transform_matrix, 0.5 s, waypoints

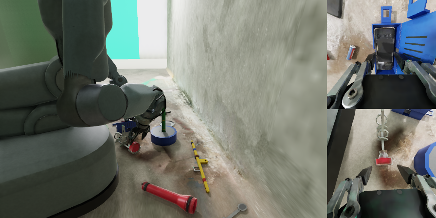R 185 -15 78, -10 42 -90, 97 25 0, 73. L 243 280 29, 8 -1 -100, -18 -98 0, 52. Camera -104 -749 558, 49 79 -36, 85 -52 0
right matrix: -0.228 0.968 -0.103 0.185 0.874 0.250 0.416 -0.015 0.429 0.004 -0.904 0.078; gripper: 0.073
left matrix: 0.980 -0.180 0.082 0.243 -0.180 -0.984 -0.014 0.280 0.083 -0.001 -0.997 0.029; gripper: 0.052

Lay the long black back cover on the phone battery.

right gripper: 0.074
left matrix: 0.970 -0.220 0.106 0.259 -0.218 -0.976 -0.028 0.291 0.109 0.004 -0.994 0.058; gripper: 0.074
